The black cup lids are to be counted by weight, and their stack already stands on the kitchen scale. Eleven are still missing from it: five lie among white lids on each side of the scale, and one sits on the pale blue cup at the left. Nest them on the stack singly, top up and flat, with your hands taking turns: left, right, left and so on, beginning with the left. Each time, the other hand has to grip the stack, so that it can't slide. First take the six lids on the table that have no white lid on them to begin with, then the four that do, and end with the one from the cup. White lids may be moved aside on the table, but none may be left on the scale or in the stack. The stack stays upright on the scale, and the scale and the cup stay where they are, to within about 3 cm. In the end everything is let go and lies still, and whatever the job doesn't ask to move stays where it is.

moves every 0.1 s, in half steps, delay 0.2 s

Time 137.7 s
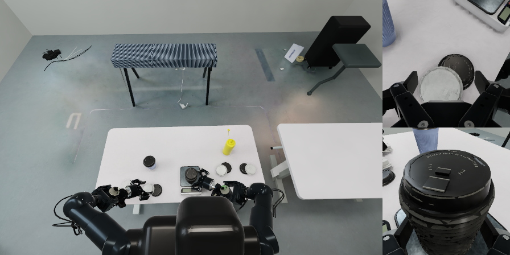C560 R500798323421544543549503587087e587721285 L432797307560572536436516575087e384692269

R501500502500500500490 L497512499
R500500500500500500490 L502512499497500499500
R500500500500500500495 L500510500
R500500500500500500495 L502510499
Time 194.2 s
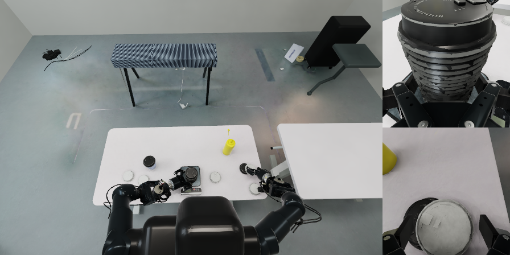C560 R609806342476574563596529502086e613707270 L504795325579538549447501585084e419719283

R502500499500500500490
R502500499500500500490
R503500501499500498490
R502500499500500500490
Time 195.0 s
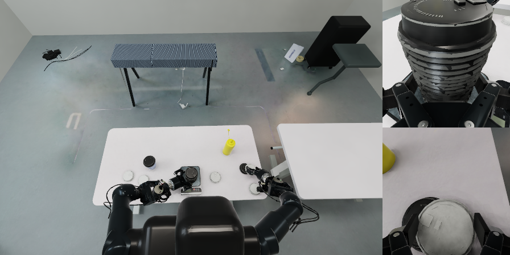C560 R608807342476574563595530501074e613708270 L504795325579538549447501585084e419719283

R486472484499500494505
R471470469498500490500
R460476455497500484500
R463486466498498490500
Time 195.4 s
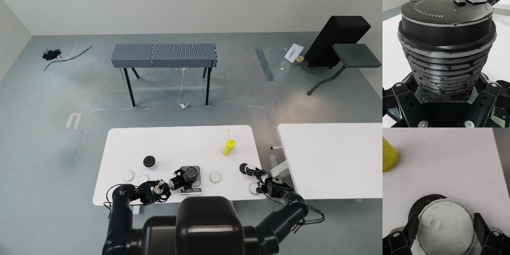C560 R606804338481576562597525500074e616702269 L504795325579538549447501585084e419719283

R463492466499498492500
R461498456498500486500
R455502454495500489500
R462506464498500490500
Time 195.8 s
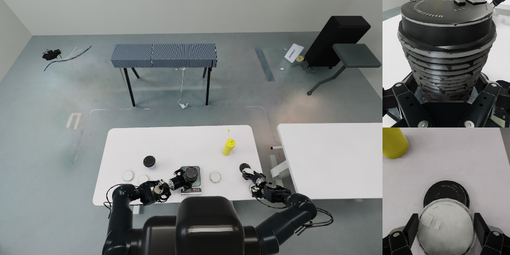C560 R598803329488579560599515500074e618697267 L504795325579538549447501585084e419719283

R469508470498500490500
R466512469497498493500
R471510476499498494500e497516499
R483508486e500512496
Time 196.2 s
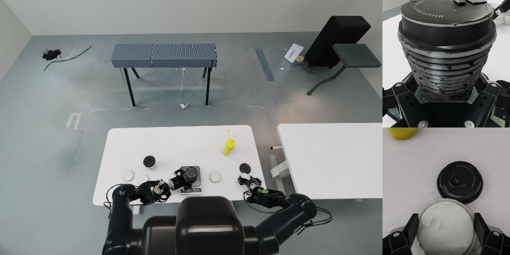C560 R592804323494581559600507500074e618697268 L504795325579538549447501585084e419719283

R489512490497500499500
R493514494
R491516495499500498500
R495514494
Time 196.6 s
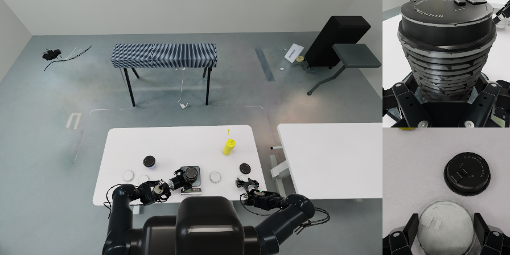C560 R590806321496581558600505500074e617699268 L504795325579538549447501585084e419719283

R495514494501500497500
R496514495500500496500
R493514494
R495508498499500498514
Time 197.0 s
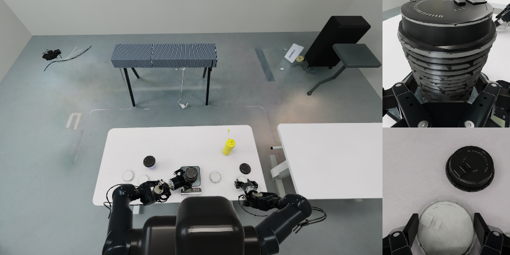C560 R589809319498581558600503500074e616702269 L504795325579538549447501585084e419719283

R499504498500500500513
R500500500500500500510
hold
hold
